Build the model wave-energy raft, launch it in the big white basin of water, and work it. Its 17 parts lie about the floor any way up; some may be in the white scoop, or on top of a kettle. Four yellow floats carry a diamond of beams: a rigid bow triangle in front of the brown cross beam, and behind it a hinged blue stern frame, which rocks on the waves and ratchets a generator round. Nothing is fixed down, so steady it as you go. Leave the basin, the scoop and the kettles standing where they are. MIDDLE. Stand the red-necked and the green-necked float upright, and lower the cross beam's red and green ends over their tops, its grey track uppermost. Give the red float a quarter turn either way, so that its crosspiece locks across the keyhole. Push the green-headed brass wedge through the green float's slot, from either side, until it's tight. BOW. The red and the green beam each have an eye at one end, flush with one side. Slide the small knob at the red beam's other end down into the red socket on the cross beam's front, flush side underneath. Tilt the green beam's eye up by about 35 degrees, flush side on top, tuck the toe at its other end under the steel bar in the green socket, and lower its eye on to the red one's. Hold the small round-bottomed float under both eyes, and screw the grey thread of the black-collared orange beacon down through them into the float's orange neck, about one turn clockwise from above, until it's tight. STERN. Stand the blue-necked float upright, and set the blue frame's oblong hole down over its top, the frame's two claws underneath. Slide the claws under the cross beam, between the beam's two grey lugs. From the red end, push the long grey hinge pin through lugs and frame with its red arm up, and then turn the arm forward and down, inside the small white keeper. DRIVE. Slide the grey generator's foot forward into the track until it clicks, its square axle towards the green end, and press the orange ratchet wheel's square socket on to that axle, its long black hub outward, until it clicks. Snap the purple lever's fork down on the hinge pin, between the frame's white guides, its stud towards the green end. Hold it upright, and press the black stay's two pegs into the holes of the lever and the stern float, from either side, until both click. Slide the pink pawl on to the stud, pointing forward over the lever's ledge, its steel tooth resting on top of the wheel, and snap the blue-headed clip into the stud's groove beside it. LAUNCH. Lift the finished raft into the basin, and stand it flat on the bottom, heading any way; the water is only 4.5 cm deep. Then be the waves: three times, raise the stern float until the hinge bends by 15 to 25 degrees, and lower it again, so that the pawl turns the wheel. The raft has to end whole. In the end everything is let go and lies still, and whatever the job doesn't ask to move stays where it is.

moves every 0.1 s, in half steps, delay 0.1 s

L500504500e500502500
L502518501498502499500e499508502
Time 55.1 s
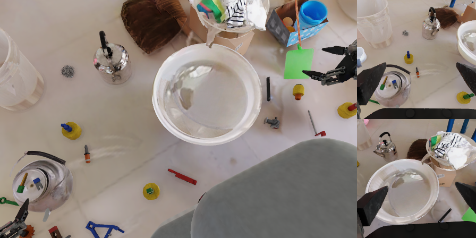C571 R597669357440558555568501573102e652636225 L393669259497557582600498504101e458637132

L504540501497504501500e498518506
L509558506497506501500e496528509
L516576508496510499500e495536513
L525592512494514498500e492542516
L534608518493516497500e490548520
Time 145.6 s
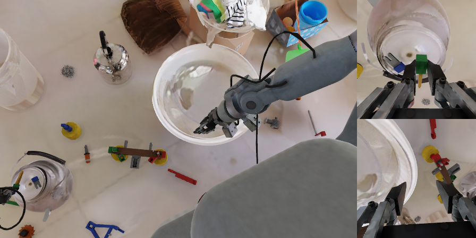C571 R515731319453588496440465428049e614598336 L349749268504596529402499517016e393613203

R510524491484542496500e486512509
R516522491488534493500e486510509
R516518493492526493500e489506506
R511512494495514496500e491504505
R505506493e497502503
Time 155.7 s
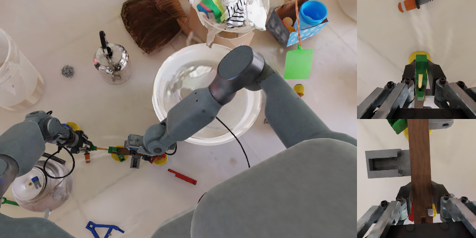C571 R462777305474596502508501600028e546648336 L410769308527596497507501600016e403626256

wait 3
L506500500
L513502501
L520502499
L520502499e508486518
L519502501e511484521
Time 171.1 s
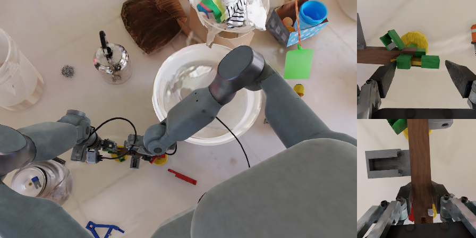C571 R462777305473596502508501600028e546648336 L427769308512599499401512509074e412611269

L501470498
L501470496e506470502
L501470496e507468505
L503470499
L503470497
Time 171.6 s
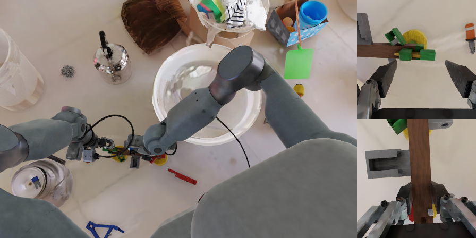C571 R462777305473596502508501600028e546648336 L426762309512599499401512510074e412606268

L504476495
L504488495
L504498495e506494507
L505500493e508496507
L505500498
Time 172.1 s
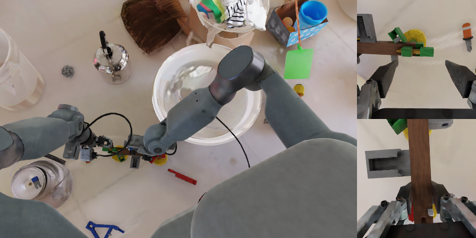C571 R462777305473596502508501600028e546648336 L425759309512599499401512509074e412602268

L507500498
L507500498
L505500498
L504500500
hold
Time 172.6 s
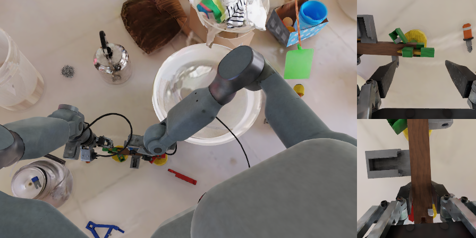C571 R462777305473596502508501600028e546648336 L426759308513599499401513510074e413602268

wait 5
L502500501
hold
L501500503498500499505
L499500502498500499505e512496513
Le512496513
L496502499
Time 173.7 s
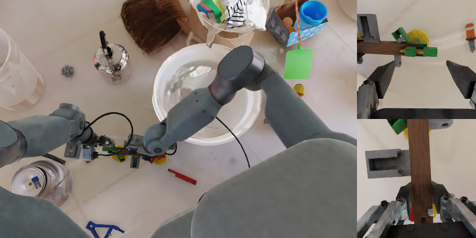C571 R462777305473596502508501600028e546648336 L427759308514599498401514510078e414602270

hold
hold
hold
hold
hold
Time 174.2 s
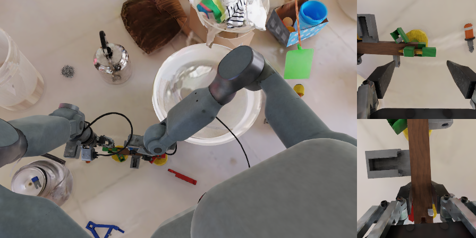C571 R462777305473596502508501600028e546648336 L426759309513599498401513509078e414602270

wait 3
L502508501
L502516501
L503520499
L504518501
L504516501
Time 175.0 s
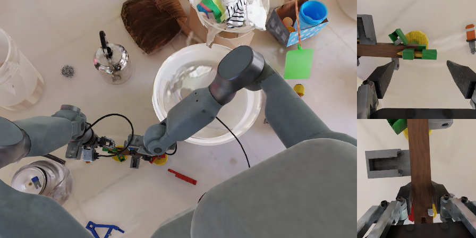C571 R462777305473596502508501600028e546648336 L427762308513599498401513509078e415604271

L502514501
L502512501
L502512501
L501510503
L501510503
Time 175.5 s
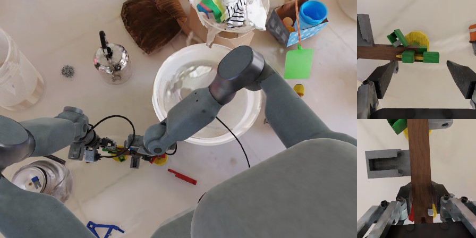C571 R462777305473596502508501600028e546648336 L427765308513599498401513509078e415607272

L501508503
L502508501
L502510501
L502510501
L502510501
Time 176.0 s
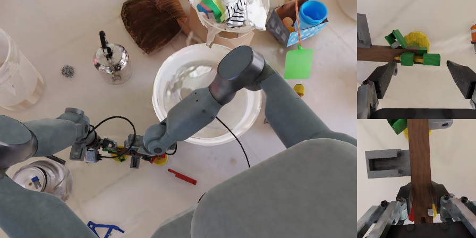C571 R462777305473596502508501600028e546648336 L428768308513599498401514509078e415609273

L501510503
L501510503
L501510503
L501506503
L501502503502500501460
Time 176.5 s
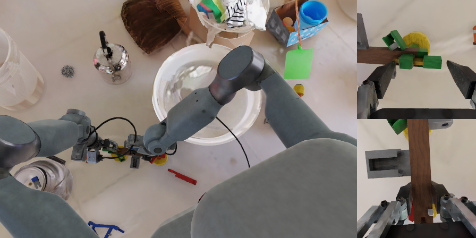C571 R462777305473596502508501600028e546648336 L428770308513599498401513509078e416611273

L501500503502500501460
L503498499500500500460e506496507
L498500499500500500460
L498500499500500500460
L498500499500500500460
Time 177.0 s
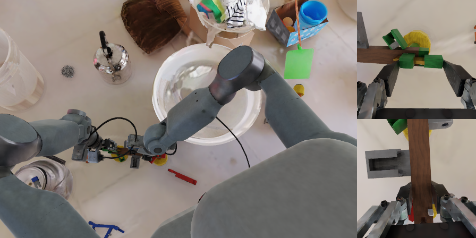C571 R462777305473596502508501600028e546648336 L428770309513599499401513509064e416611274

hold
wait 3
L500500500500500500514
L500500500500500500511
L500500500500500500509
hold
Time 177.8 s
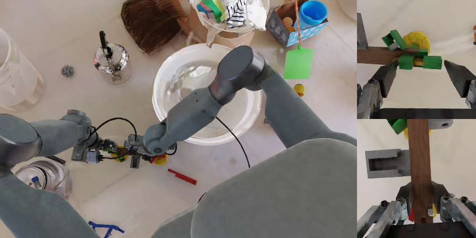C571 R462777305473596502508501600028e546648336 L428770308513599499401513509072e416611274

hold
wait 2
L499486502
L497476501
L496470499
L496470494
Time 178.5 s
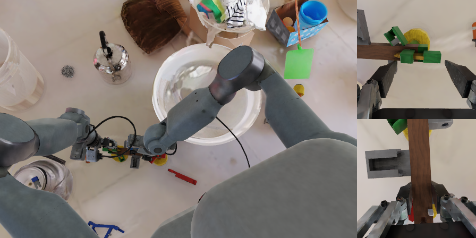C571 R462777305473596502508501600028e546648336 L428766309513599499401513509073e416607273

L496470494
L496470494
L496472494
L496476494
L498488495
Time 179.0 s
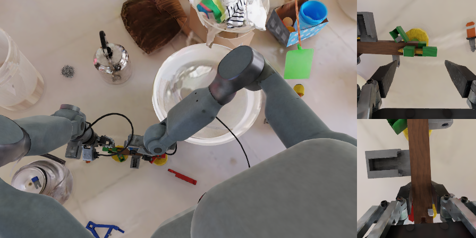C571 R462777305473596502508501600028e546648336 L427760309513599499401513510073e415602272

L500498494
L500502494
L500502494
L500502496
hold
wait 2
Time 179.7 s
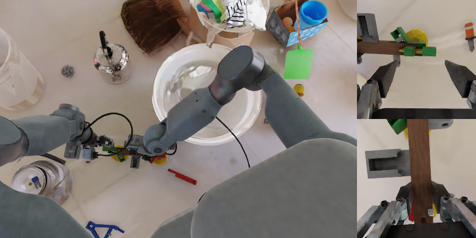C571 R462777305473596502508501600028e546648336 L427759309513599499401513509073e415602271

hold
L497506514504496501500e498506499
L490520552517486505500e490524494
L475534602534468507500e478548485
L447538623543452510500e469566475
L405536617543436517500e468578466
L368532586540422520500e468582460
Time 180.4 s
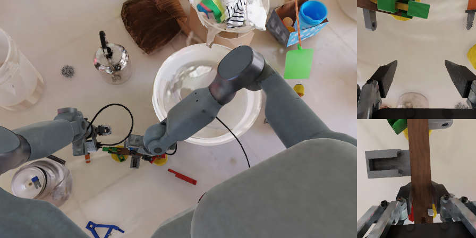C571 R462777305473596502508501600028e546648336 L414766332499596529402505479073e410613266

L343526539532418521500e472578457
L343522490522422521500e476566456
L370516464512434518500e484552464
L420510469505458509500e490532477
L470504488503484503500e497514490
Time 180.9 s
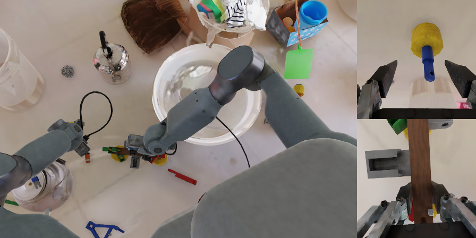C571 R462777305473596502508501600028e546648336 L380771331464587533431499427073e405627257

L490498503
hold
hold
hold
hold
L495510507500500500482
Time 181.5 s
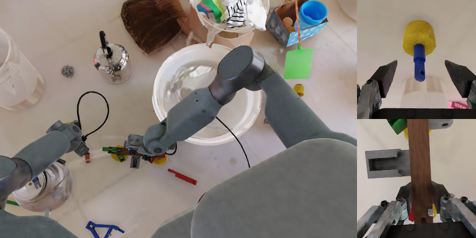C571 R462777305473596502508501600028e546648336 L379771331462587533433499426073e404628257

L492520510500500500482
L489526511500502500487
L491518505
L491518507500500500485
L490522509500500500486
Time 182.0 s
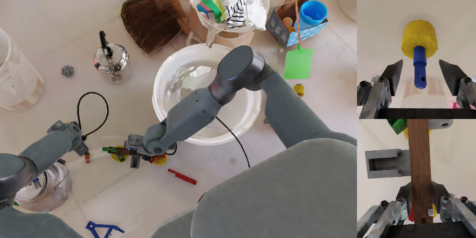C571 R462777305473596502508501600028e546648336 L377776333463586533432499427052e406633258

L489526511500500500490
L489520506
L490520509
L489522511
L490522509
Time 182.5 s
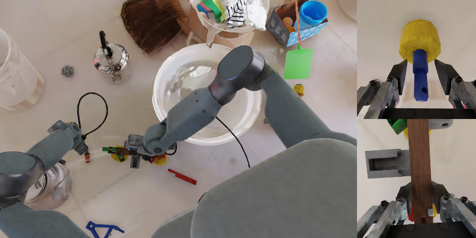C571 R462777305473596502508501600028e546648336 L375781335463586534432499427043e409638260

L490520509
L491518507
L496510505500500500460
L497502501500500500460
L501500503500500500469
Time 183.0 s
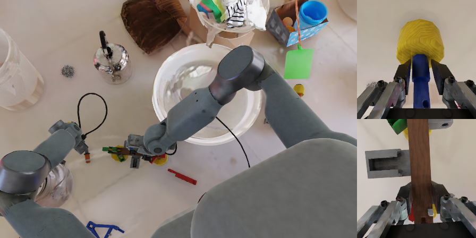C571 R462777305473596502508501600028e546648336 L373785336462586534432499427024e411642262

L499500502500500500477
L499500502500500500477
L500500500500500500477
L500488500
L500476500
L497466503
L496462505
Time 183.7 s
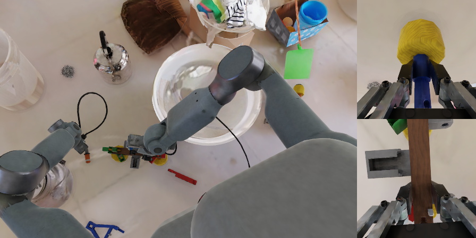C571 R462777305473596502508501600028e546648336 L374783336463587533432499427024e410640261

L499464504
L499468504
L497480503
L497490503
L496496500
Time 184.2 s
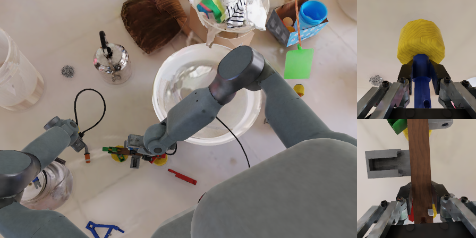C571 R462777305473596502508501600028e546648336 L374777336463587533432499427024e408635260

L496496500
L495496502
hold
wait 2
L502498505500504500490e500500500
L514498520502512501490e501500503
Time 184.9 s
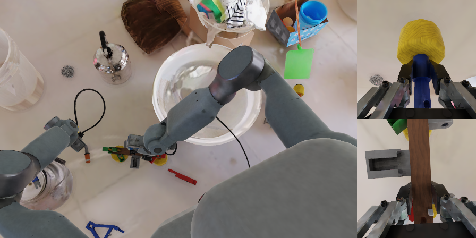C571 R462777305473596502508501600028e546648336 L374776337463586534431498428024e408634260

L532496540506522502490e504502506
L552494559507534503490e508502512
L577494571508546501490e511504515
L598494573507554503490e513504516
L615496569507560503490e514506518
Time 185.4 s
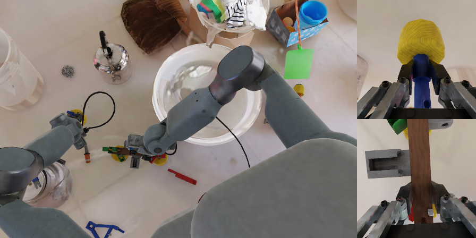C571 R462777305473596502508501600028e546648336 L387774352474583550411499455024e410635263

L636498564506566500490e516506519
L649502548504568501490e518508520
L654506528502570501490e518508520
L662510510498572499490e520508521
L654514491497570501490e520508521
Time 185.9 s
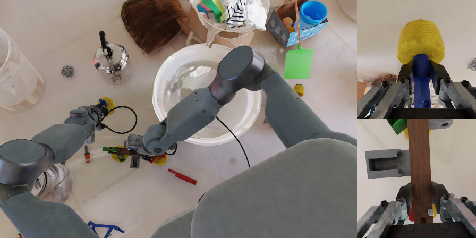C571 R462777305473596502508501600028e546648336 L421773362505581559401498511024e413636267

L641516474495566502490e518506520
L630518459493564502490e517506517
L610518451493558502490e516506515
L586518450492548503490e514506514
L567514455492538503490e513504511
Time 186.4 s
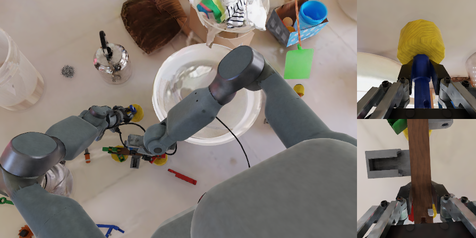C571 R462777305473596502508501600028e546648336 L454778352534584542426497567024e417637271

L549512463493528502490e510504508
L530506477496516500490e507504505
L514504491498506499490e504502501
L508502497
L507500498
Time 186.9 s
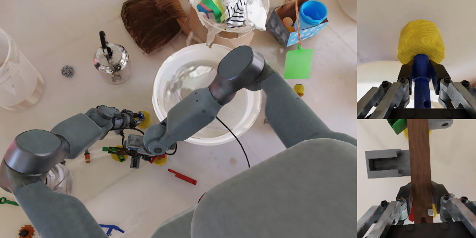C571 R462777305473596502508501600028e546648336 L460779347538586534435498576024e419637273

L507502498
L507502498
L504500500
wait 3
L500504500
L500510500
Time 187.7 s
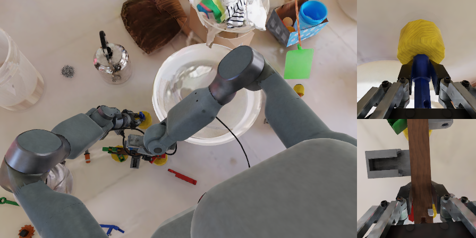C571 R462777305473596502508501600028e546648336 L460779347538586534436498577024e419638273

L500512500
L503512499
L500510500
L500510500
L500510500
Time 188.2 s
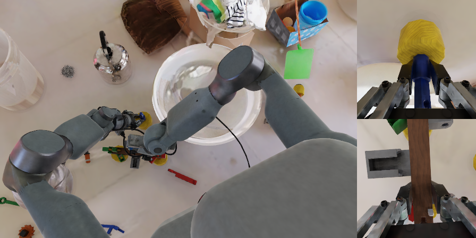C571 R462777305473596502508501600028e546648336 L460782347538586534436498577024e420640273

L502510501
L502510501
L500510500
L500512500
L500512500
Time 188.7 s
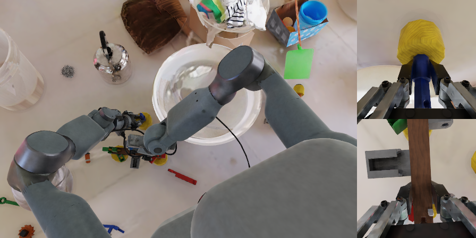C571 R462777305473596502508501600028e546648336 L460784347538586534436498577024e421642273

L503508499
L501506498
L501506496e497510492
L501506496e497508492
L500506496
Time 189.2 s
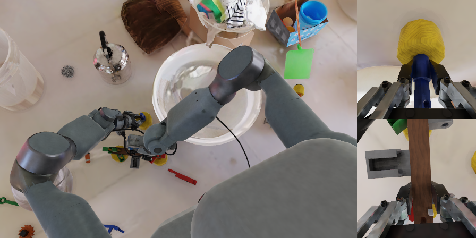C571 R462777305473596502508501600028e546648336 L460785348539585534436498577024e421643273

L500506496
L500506496
L500506496
L500504496
L500504496
L500506496
L500506496
L500504496
L500504496
L499502497
L500500500
L500500500500500500516
L500500500500500500516
L500500500500500500514
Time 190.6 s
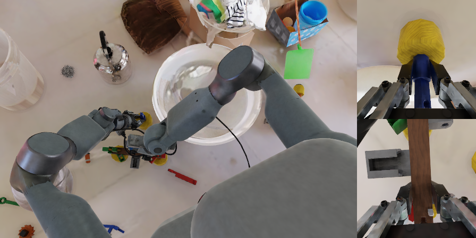C571 R462777305473596502508501600028e546648336 L460785348539585534436498577029e421643273

L498500499500500500505
hold
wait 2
L494492493
L489482489
L487474490
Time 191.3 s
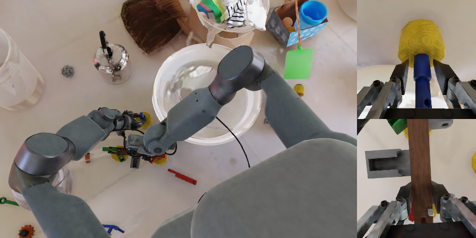C571 R462777305473596502508501600028e546648336 L460783347539585535436499576038e420642272

L488472491
L489474489
L490474487
L491478490
L491478490500500500522
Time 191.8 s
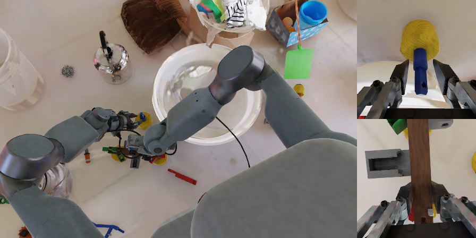C571 R462777305473596502508501600028e546648336 L457777345539585535435498576038e416636270

L489476489500500500522
L487474489499500502515
L490480492
L498490495
L500498496
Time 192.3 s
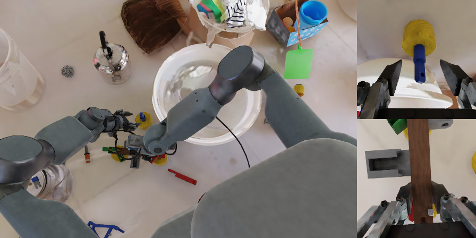C571 R462777305473596502508501600028e546648336 L454772343539585535435498576058e413631268

hold
hold
hold
L494494498499504504500e499490502
L486476492499514513500e498466506
L469450486499526523500e495432507
